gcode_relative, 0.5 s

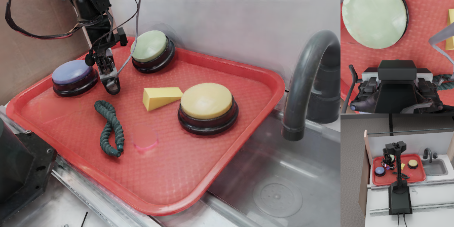R 251 74 26, 1 1 -100, -50 -87 -1, 40. Camera 24 -367 302, 47 61 -63, 68 -71 -18

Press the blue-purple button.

G91 G1 X-10.2 Y11.8 Z44.8 A-0.3 B0.3 C4.9 S5.6
